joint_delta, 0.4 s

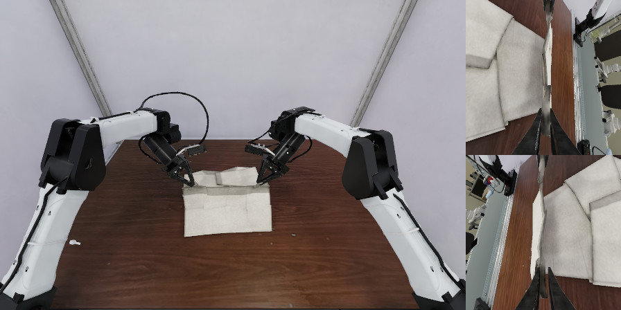R joints 26 149 141 -93 -49 -61, 359 -83 106, -45 62 -65, 85 6 -53, 11. L joints -20 140 122 -91 50 60, 347 139 111, -45 -65 -61, -77 -7 64, 11. Camera -79 6 575, 77 0 -63, 0 -100 0

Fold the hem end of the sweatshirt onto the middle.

R501492493507503500489 L499504501495495500489
